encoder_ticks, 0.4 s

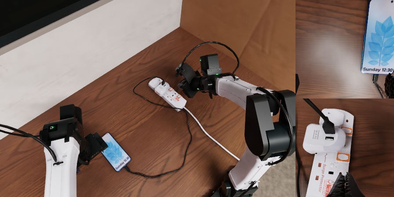R joints -31 104 64 -14 -26 -34, 413 -417 96, 67 10 -74, 17 -98 2, 0. L joints -28 132 124 -83 1 -27, 399 50 115, -2 1 -100, 2 -100 -1, 89. Camera 144 -3 784, 39 -33 -86, -66 -75 -1
1697,3230,2772,1883,1748,1664,0,1733,3554,3463,1106,2055,1737,89

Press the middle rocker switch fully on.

1697,3249,2778,1872,1717,1654,0,1733,3554,3463,1106,2055,1736,90
